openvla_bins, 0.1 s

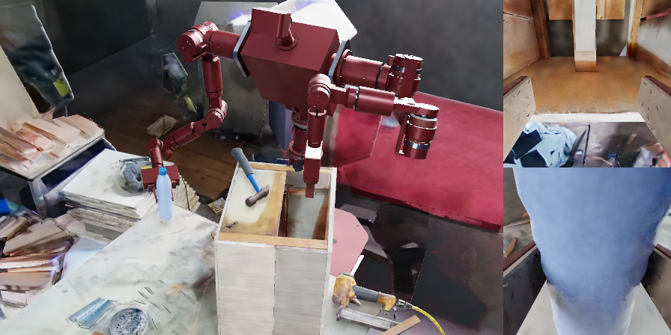R -334 118 2194, 25 75 -61, -96 13 -24, 53. L 170 54 1648, -1 83 56, 15 -55 82, 64. Camera 1450, 0 -83 -56

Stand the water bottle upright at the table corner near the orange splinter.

127 126 131 125 132 129 42 128 128 128 128 128 128 217
